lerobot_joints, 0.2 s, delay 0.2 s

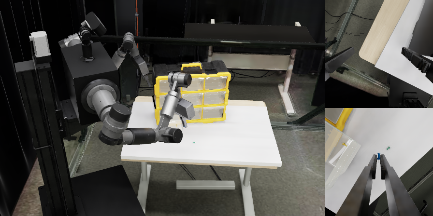R joints 153 -107 -123 -66 17 113 22, 438 -46 110, 26 3 -97, 33 -94 6, 7. L joints -109 -84 107 -134 -8 134 -24, 392 401 139, 30 1 -95, 2 -100 0, 92. Camera -256 -1453 1286, 31 76 -56, 93 -38 0
{"right_j1.pos": 152.9, "right_j2.pos": -106.8, "right_j3.pos": -123.3, "right_j4.pos": -65.7, "right_j5.pos": 16.6, "right_j6.pos": 112.6, "right_j7.pos": 21.7, "right_grip.pos": 8, "left_j1.pos": -109.0, "left_j2.pos": -84.5, "left_j3.pos": 106.9, "left_j4.pos": -134.0, "left_j5.pos": -7.6, "left_j6.pos": 133.9, "left_j7.pos": -23.5, "left_grip.pos": 100}

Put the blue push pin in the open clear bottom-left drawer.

{"right_j1.pos": 156.0, "right_j2.pos": -112.2, "right_j3.pos": -132.0, "right_j4.pos": -71.6, "right_j5.pos": 19.1, "right_j6.pos": 112.8, "right_j7.pos": 2.3, "right_grip.pos": 0, "left_j1.pos": -109.0, "left_j2.pos": -84.5, "left_j3.pos": 106.9, "left_j4.pos": -134.0, "left_j5.pos": -7.6, "left_j6.pos": 133.9, "left_j7.pos": -23.5, "left_grip.pos": 100}
